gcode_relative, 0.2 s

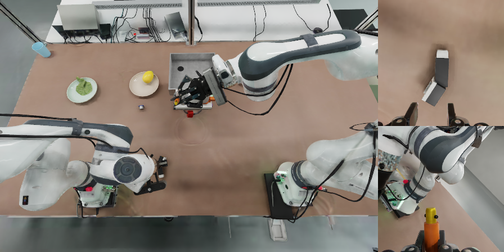R 243 74 415, -29 90 -33, 61 45 66, 15. L 38 186 159, 15 -2 -99, -21 98 -5, 34. Camera -54 20 937, 35 1 -94, -1 -100 -1

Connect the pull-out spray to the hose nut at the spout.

T1 G91 G1 X0.0 Y0.0 Z0.0 A0.0 B0.0 C0.0 S0.2
T2 G91 G1 X-0.4 Y-0.7 Z0.5 A-0.3 B0.2 C-0.1 S34.2
